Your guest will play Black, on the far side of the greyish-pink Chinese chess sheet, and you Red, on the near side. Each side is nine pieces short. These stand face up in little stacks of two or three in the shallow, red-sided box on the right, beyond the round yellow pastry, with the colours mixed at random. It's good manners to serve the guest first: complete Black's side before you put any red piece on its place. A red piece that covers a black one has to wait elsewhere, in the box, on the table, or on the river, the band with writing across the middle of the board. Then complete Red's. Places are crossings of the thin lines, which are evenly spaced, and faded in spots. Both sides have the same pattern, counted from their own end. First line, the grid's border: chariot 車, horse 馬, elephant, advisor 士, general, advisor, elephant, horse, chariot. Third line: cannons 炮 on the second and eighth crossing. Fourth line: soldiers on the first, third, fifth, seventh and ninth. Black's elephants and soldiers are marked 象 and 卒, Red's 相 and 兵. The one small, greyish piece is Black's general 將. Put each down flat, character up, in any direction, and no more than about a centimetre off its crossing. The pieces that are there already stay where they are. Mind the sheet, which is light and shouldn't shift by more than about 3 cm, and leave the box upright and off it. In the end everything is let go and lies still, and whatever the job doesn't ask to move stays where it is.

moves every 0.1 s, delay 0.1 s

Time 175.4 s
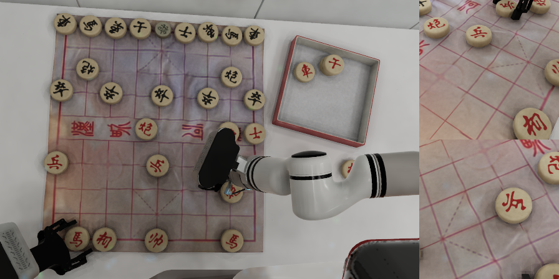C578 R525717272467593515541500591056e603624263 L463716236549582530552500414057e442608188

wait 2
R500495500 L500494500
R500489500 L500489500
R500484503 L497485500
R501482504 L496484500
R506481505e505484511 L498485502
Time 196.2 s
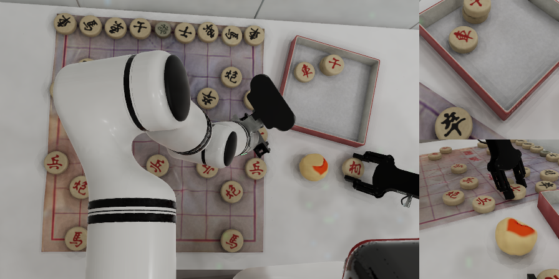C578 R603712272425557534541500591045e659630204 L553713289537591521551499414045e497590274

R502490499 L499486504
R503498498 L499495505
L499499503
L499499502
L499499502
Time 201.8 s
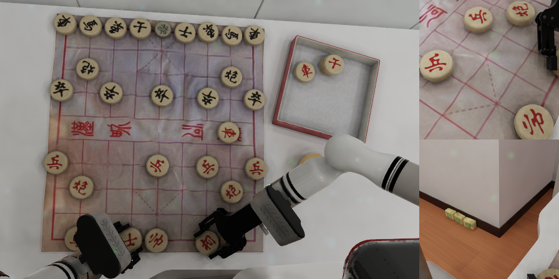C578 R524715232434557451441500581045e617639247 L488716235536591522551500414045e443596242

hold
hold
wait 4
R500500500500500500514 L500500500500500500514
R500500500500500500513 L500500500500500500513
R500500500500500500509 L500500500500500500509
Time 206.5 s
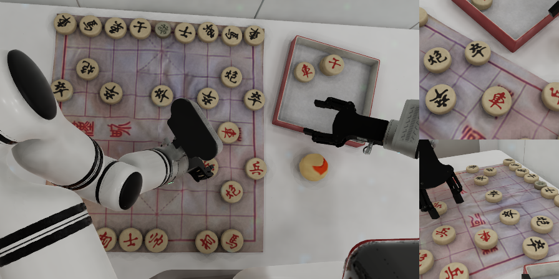C578 R578700297425557534542500591057e660627226 L522705277536590522552500414057e470581268

R519502519500517500500 L510505511
R518503517500517500500 L508506509
R518502517500517499500 L507506508
R516502516500516499500 L506507507
R516501517502516499500e508483520 L505507506
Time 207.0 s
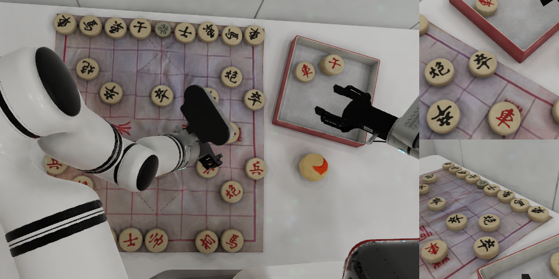C578 R587701306440558555569502573057e662626223 L526708283536590522551500414057e474583269

R514500517502516499500e507475537 L503508503
R513499517502515498500 L501509501
R514496521502516499500 L501506500
R511499516501517501500 L500503499
R506503510500515501500 L500501500
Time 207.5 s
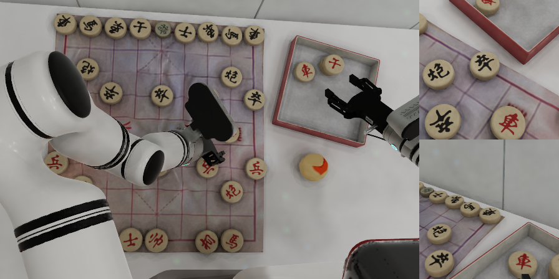C578 R595702315460557572587499549057e663619236 L528711284536591522551500414057e475586270

R504504507499513501500e490517496
R500502504500507501500e494514491
R501504502499506503500
R503505503499506501500
R503503504500506501500
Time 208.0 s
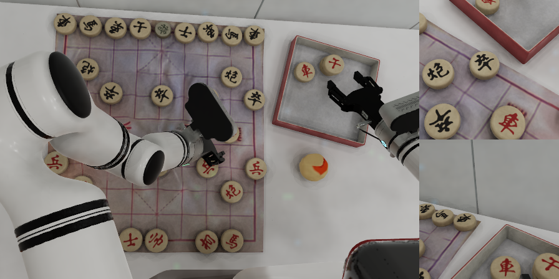C578 R597704318473558577594499534057e659624235 L528711284536591522551500414057e475587270

R500503503500504501500e494510494
R501504503500504501500
R500504500499503501500
R499504499
R499505501
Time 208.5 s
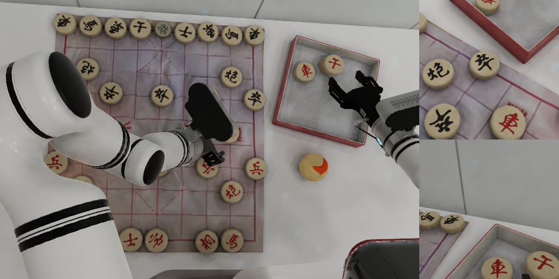C578 R599706319478558579596499528057e657628234 L528711284536591522551500414057e475587270

R498504500
R498501500
R498500500
hold
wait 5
R498498507 L506499504
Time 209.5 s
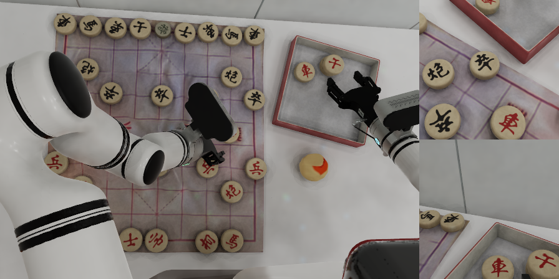C578 R598707319477558579596500528057e656628234 L528711284536591522551500414057e476587270

R496497515 L513499508
R493497521 L518500510
R492498520 L518502508
R493499514 L514502506
R495502511e493505502 L510504504
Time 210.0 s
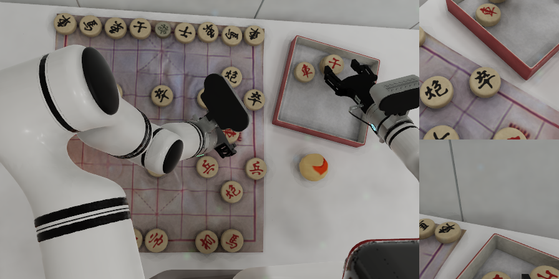C578 R597707327478558578596500527057e653628239 L534711289536591522551500414057e482587272

R496505509e492507500 L507507503
R496506506 L506507502
R497504504 L504505500
R497502504 L501505499
R498504502 L500507499
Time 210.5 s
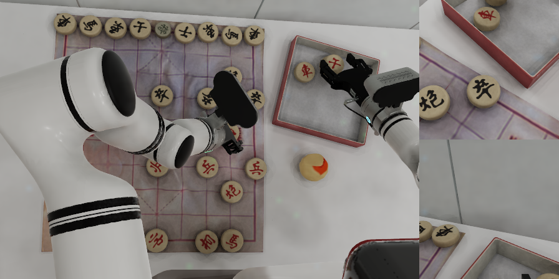C578 R596709330478558578596500527057e650630240 L538714291536590522551500414057e485589272

R498506501 L500508500
R498507501 L501508499
R499504500 L501505499
L500502498
hold
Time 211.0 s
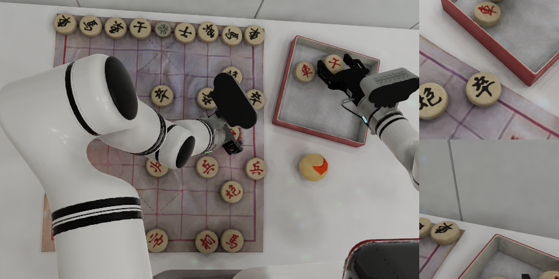C578 R595711331477558578596500528057e648632240 L538716291536591522551500414057e485592272

hold
hold
R500500500501500500480 L499500500499500500481
R500500500501500500480 L499500500500500500481
R500501499500500500488 L498500501500499500488
R500501500500500501493 L500500500500500500493
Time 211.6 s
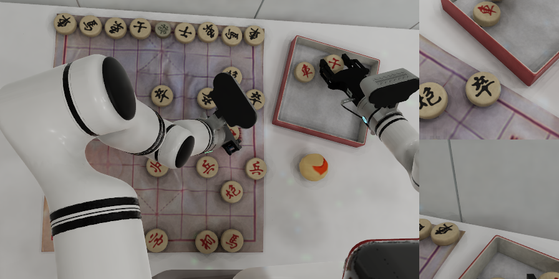C578 R595711331477557579596500528045e648632239 L538716291536591522551500414045e484592272

R500501500500500500493 L500500499500500500493
R500501499500500500493 L500500500500500500493
R500499499 L500498500
R500496500 L500497500
R501489500 L500491501
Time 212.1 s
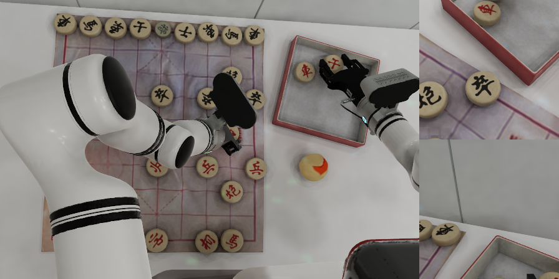C578 R595711331477557579596501528045e649632239 L538716290536591522551500414045e484591272

R502482502 L500487501
R502475503 L500482502
R503472503 L500479502
R503482504 L500486504
R503494504 L500495504
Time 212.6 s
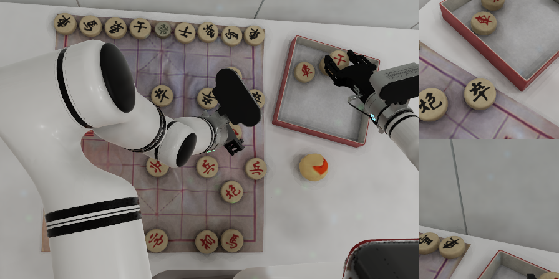C578 R595702330477557579596501528045e653626242 L538709290536591521551499414045e485585273

R501498502
R501498502
R500498502
R500498502
R500498502
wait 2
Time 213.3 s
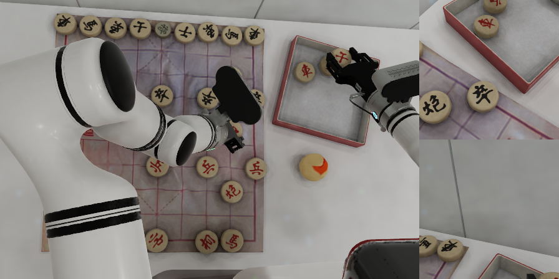C578 R595701331477557579596501528045e653626242 L538708290536591522551500414045e484584273

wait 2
R493500492500499500504 L495500497500500500504
R486501485500498500500 L490500494
R478503476499496500500 L484500493
R475503472499494500500 L483499493
R476503474499494501500 L484499493
R477502474499493501500 L483498491
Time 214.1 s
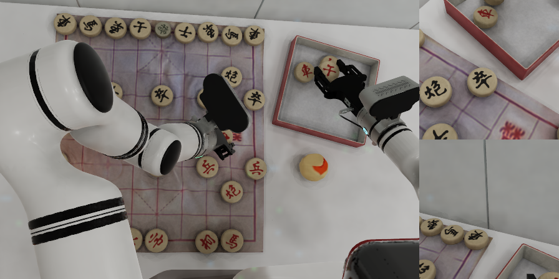C578 R586701322472557577594500535045e653628240 L533708287537591521551500414045e480584271

R475501473500491500500e501508486 L481498490
R474501472500490500500e500509484 L478499490
R483502481499495502500 L486499495
R483501482499494501500 L485498493
R477501475499490500500 L482497490
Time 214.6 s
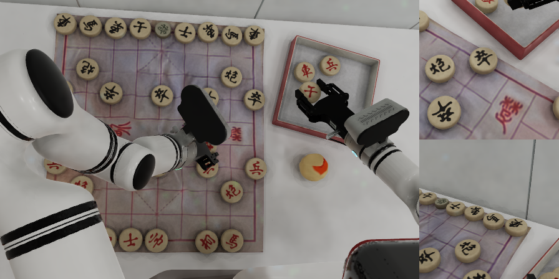C578 R576701310461557573588500547045e653630235 L525707282537591521551500414045e472583268

R473500471499487501500 L477498488
R485500483500492500500e502503491 L485499494
R486501483500493500500e501505489 L485498494
R478501476499491501500 L481497490
R472500470499487501500 L477498488
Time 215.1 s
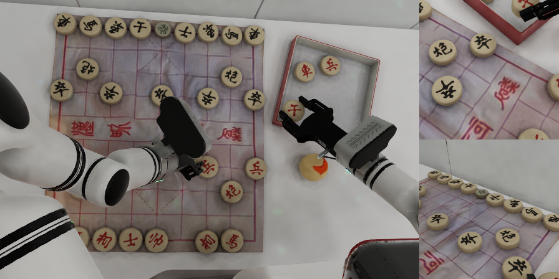C578 R566701299449557565578499562045e654630233 L516706277537590522551500414045e464582264

R482499482499492501500 L485499493
R483500484500492500500e499503496 L485498492
R478502477500488500500e498504496 L481497489
R474501472499488502500 L476499486
R475502472499487501500 L475499486e483495483
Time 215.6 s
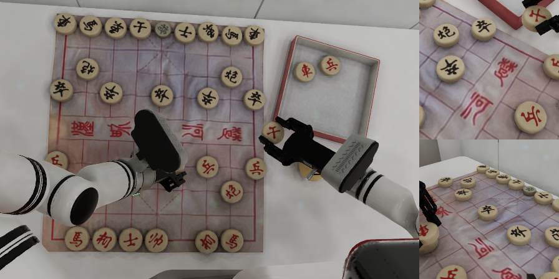C578 R555701288437557553564499576045e654631233 L508705271537590522551500414045e454581257

R473502472499486500500 L474498485e483495482
R476502477500488500500 L477498488
R475502476500487501500e493503507 L476499488
R474503473500485501500e491502510 L473500485
R477502477499488501500 L477500488
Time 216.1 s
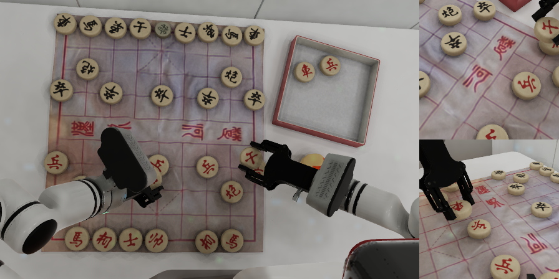C578 R543703274427557537544499590045e651631238 L496704264537590521552499414045e447579249

R477502478500487500500 L477500488
R475503474500484500500 L474499487
R480501480500487501500 L478500488
R480501480500487501500 L479500489
R476503475500483500500 L473501485
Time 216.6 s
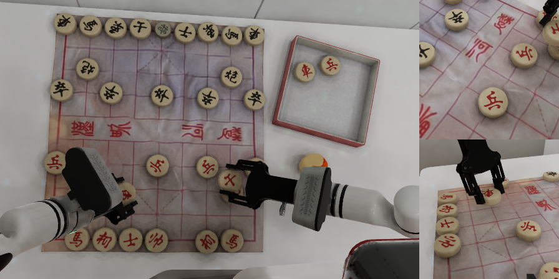C578 R533705263420557518522499598045e645629246 L485704257537591522551500414045e444578244

R481501480499488501500 L479502488
R482500482499488501500 L481501489
R480503478500484500500 L474501485
R483500482500488501500 L479502486
R484500481499487501500 L482501488
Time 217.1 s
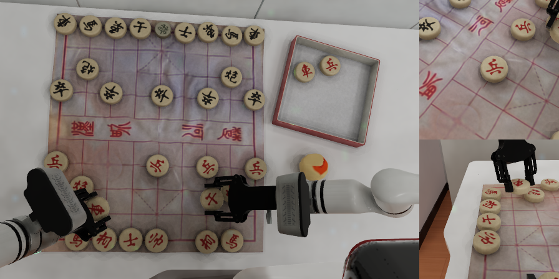C578 R524707254418558498497499600045e635628255 L473705250536591521551500414045e442579241

R482502478499483500500 L475502485
R479500475500480500500 L471504480
R480500473500480501500 L476503482
R483501475500482501500 L478504483
R484501476499483501500 L479505484
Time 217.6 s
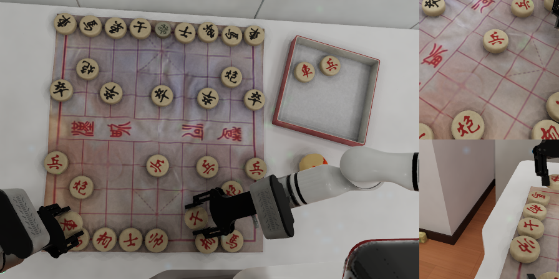C578 R517709244423558474467499594045e622626261 L460706243536591522551500414045e440583237

R487502478499486500500 L483506486
R488501479499490500500 L484508486
R493500485499494501500 L492505491
R495503489500496501500e496511490 L495507492
R495506491e497513488 L495510495
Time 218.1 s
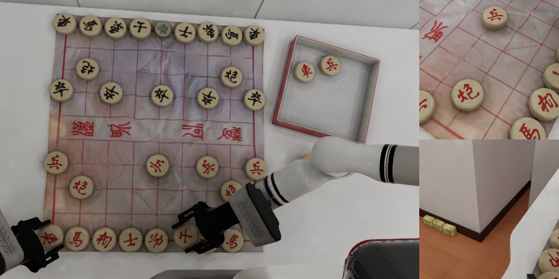C578 R513710236429558460450500587045e611627261 L452709237536591522551500414045e438588233

R497505489 L496509495
R497503494 L500507498
R498505498 L500508499
R498505497 L501508499
R498502496 L501505499
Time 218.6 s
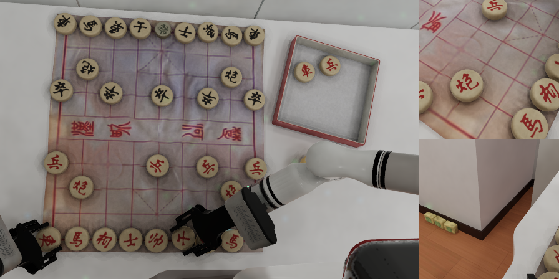C578 R512714234430558459449499586045e610631257 L450713236536591522551500414045e438593232

R498502497e498509490 L500505500
R498504498e498510489 L500507500
R499506495 L501508500
R498502496 L501505499
R499501497 L500502499
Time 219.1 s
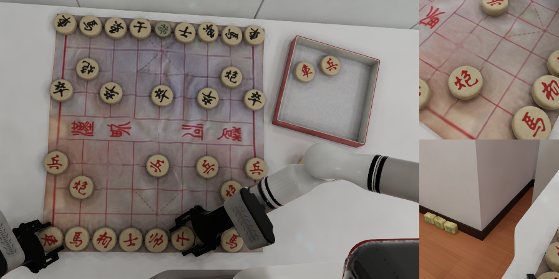C578 R512715234429558459449499586045e610634254 L450716236536591522551500414045e438596231

R500501498
R500501498
R499501498
hold
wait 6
R501501500500499500514 L500500500500500500514
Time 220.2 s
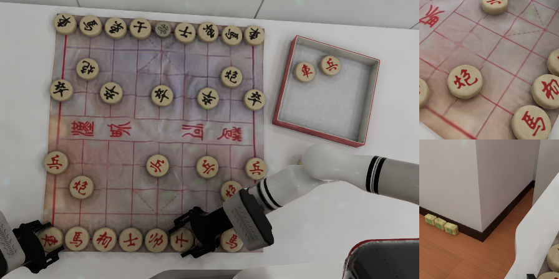C578 R511715233429557459449500586045e609634254 L450716236536591522551500414045e438596231

R501501500500499500507 L500500500500500500513
L500500500500500500509
R498497499
R499498500
hold
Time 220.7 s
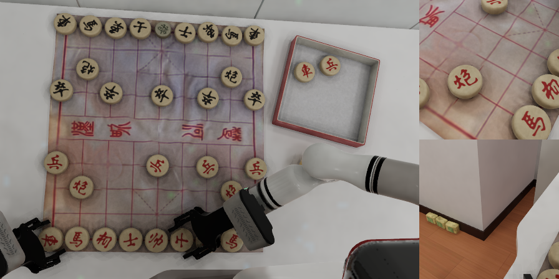C578 R512716233430557458449500586052e609634254 L450716236536591522551500414057e438596231

hold
R500494500 L500495500
R500489500 L500489500
R502488502 L498484501
R503487503 L497483501
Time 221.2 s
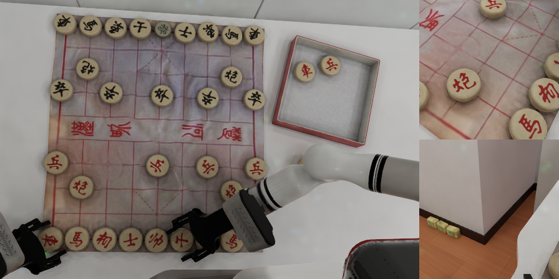C578 R511712232429556458449500586052e611633256 L451713235537590522552499414057e438594232

R507485507501501499500 L498485503
R512485512501502499500 L500488504
R520490522502504498500e527493504 L502490507
R526494527502506498500e531495500 L502491509
R525497525502506499500 L502492510
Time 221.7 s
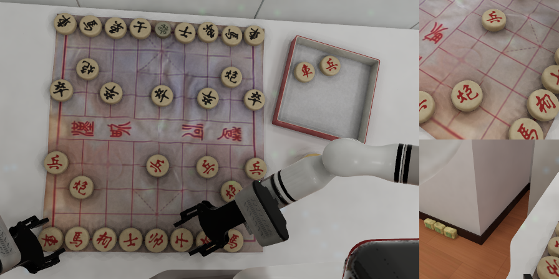C578 R515704237428558461452500588052e619628260 L452707237537590522552499414057e438587234

R525499525501507498500 L504494511
R526498527500509498500 L506494513500501500500
R528499530501510497500 L507494515
R518501519501506498500 L503496509
R519501518501507498500e519499492 L504496510
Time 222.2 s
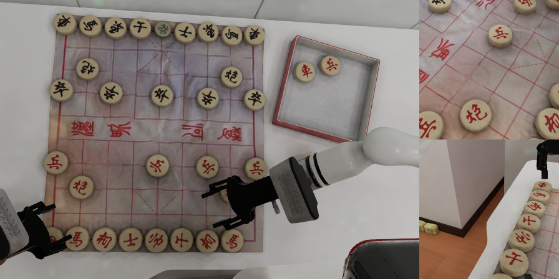C578 R527702250425560471464500593052e632624260 L456704244538590522551499414057e440583237

R523499522500510498500e525497490 L506496514500501501500
R529501529501512497500 L509495519
R519501518501508498500 L504497511
R519501517501508497500 L505497511
R524501521500511497500 L507497515500501500500
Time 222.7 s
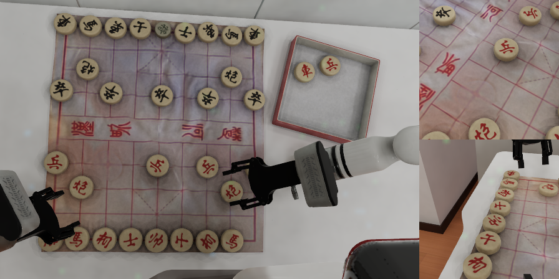C578 R536701260424563483478500598052e642621257 L459702250538590521550500413057e442580241

R530501529501513497500e522492490 L509496520
R530501527500514496500 L510497518
R529501527501513496500 L512497518
R527502525501511496500e515491493 L510498518500501500500
R527502525500513496500 L510499519
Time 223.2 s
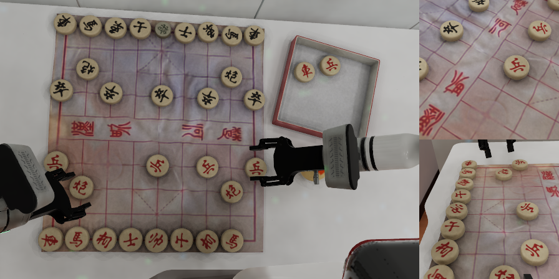C578 R548701273426567500501500600052e650615255 L465701259539590521549499413057e445577245

R527502526500514497500 L511500519501502500500
R525502522501511497500 L511499517
R525502522500513497500 L511500517
R526503524499514496500 L512501520
R521501522501511496500 L510501516500501500500
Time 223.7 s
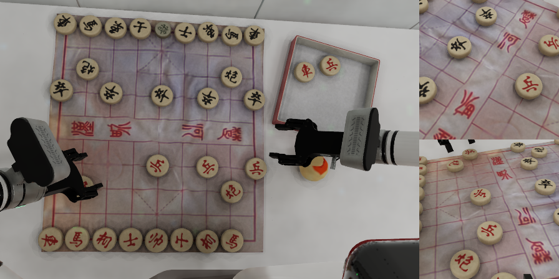C578 R560702285431571517525502597052e655609255 L470700268539590521548500412057e448577250

R520500522501511497500 L509501516500502500500
R524501525500515497500e497484509 L510502518
R519501520500511497500e499491504 L509501513
R519502518498513497500 L508502513501502500500e503503503
R523503523498517496500 L509502516e504504505
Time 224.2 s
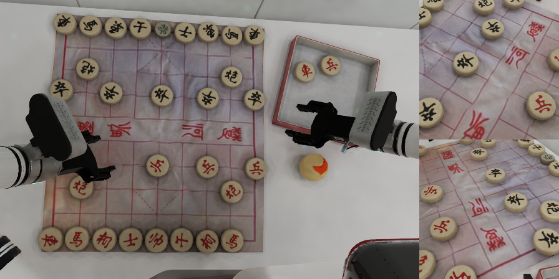C578 R570703295439574530544499590052e653601260 L475701276540589521547500412057e452577254

R528504525495522496500 L510502516500501499500
R526503523495522497500 L510502516
R524503522497520497500 L510502514501502500500
R523503521497519497500 L510501513
R519503518497518497500 L507501513500501500500
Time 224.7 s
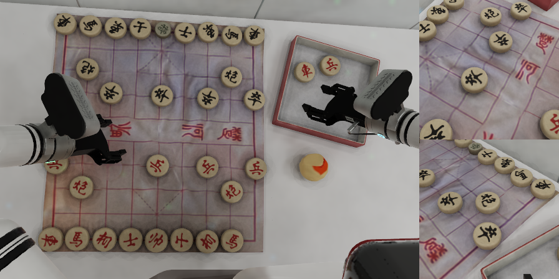C578 R582704308458579544573500568052e651599261 L480702284541589521545500411057e455579257

R518504516496518497500 L507501513
R516504514496518497500 L507501509500502500500
R516504515496518498500e495510501 L506500508
R513505513496517498500e497514498 L505500508
R515508508495518499500 L505500508
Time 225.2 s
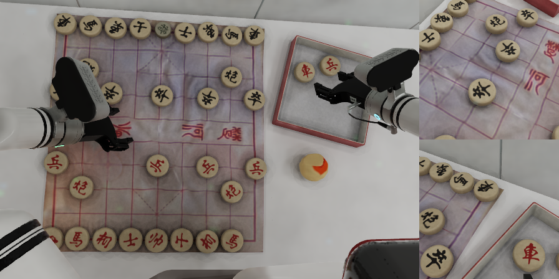C578 R591705317477583550591500542052e647600264 L483702290542589520544500410057e458580260

R508506502497509500500 L503500504
R505503505499507500500
R507504507499508499500e500515495
R505504505499506499500e502517493
R505508499498506501500
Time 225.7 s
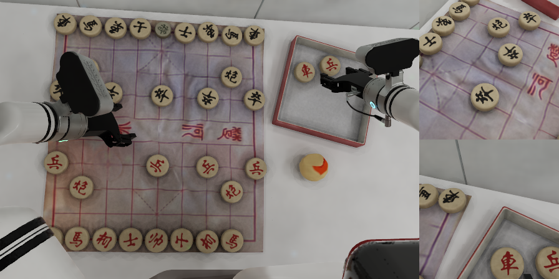C578 R594707321487585551597499525052e645604264 L484702291542588520544500410057e459581261

R506508500498504500500
R504505502499503500500
R502505502e501513494
R501507501e502515492
R504509498
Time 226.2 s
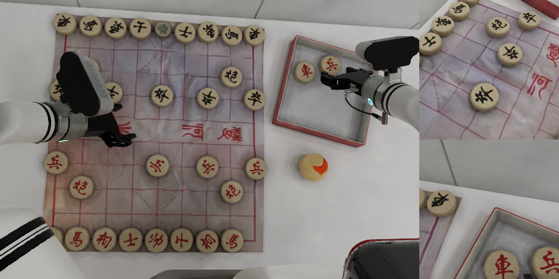C578 R596710323490586550598500520052e645609262 L484702291542589520544500410057e459581261

R503505498
hold
hold
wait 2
R499499509499501500506
R497498517499501500506
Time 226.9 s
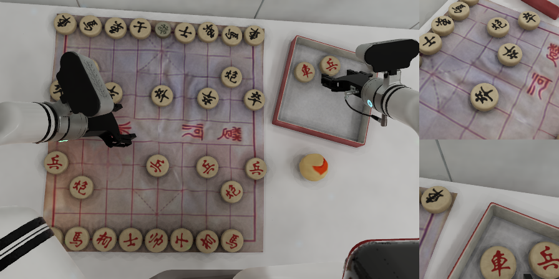C578 R597712323490587549598500519053e645611262 L484702291542589520544500410057e459581261

R496497514
R495502509e494506500
R497505509e494509499
R498506508
R498505505
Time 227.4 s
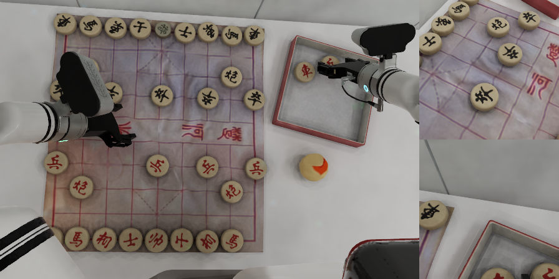C578 R596712329491587549598500519057e641612263 L484702291542589520544500410057e459581261

R498504504
R498506502
R499507501
R499507500
R499507499
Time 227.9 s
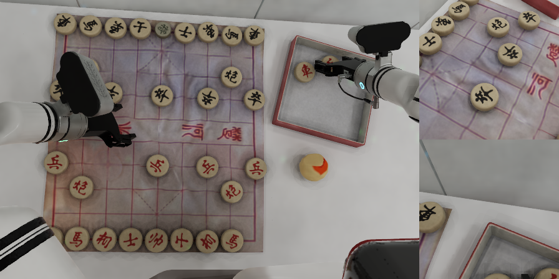C578 R595715331490587549598501518057e639613264 L484702291542589520544500410057e459581261

R500504499
R500502499
Re501504497
Re501504497
R502501498
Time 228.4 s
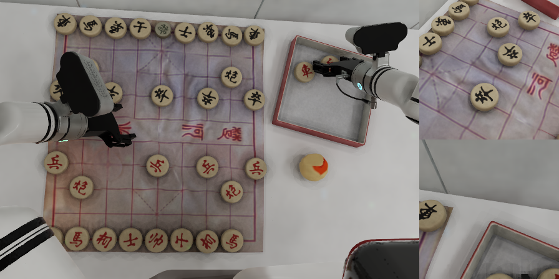C578 R595716331490587549598501519057e638615263 L484702291542589520544500410057e459581261

R502501499
hold
hold
hold
hold
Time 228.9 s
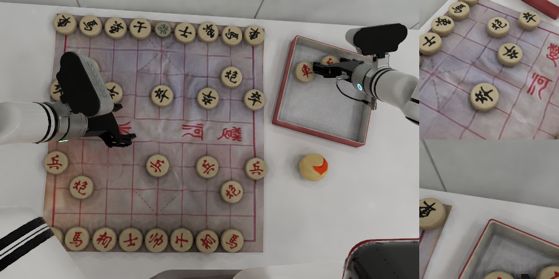C578 R595716331490587549598500519057e638615263 L484702291542589520544500410057e459581261

R500500500500500500479
R500500500500500500479
R500500500500500500488
R500500500500500500493
R500500500500500500493
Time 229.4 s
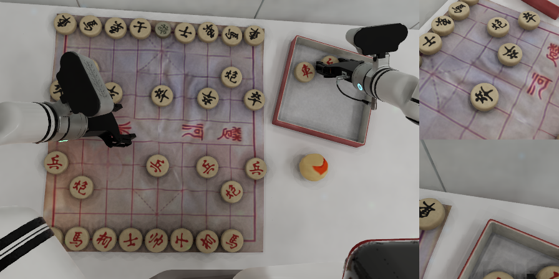C578 R595716331490587549598500519045e639615263 L484702291542589520544500410057e459581261

R500500500500500500493
R500497500
R500495500
R500487501
R500481502
R500473503
R501470502
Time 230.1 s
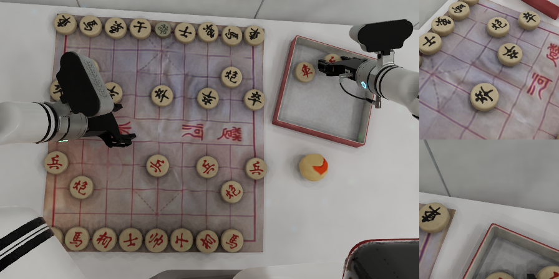C578 R595711330490587548598501519045e640612263 L484702291542589520544500410057e459581261

R502481503
R502493503
hold
hold
hold
